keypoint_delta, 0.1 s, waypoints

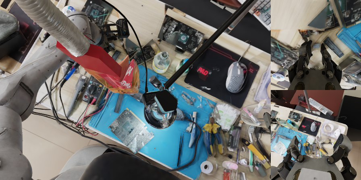R 430 824 60, 11 58 81, 99 1 -14, 121. L -99 1140 371, 36 93 9, 20 1 -98, 27. Camera 1153, 0 99 16, 100 0 0

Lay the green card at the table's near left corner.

L500475493500500504501501496
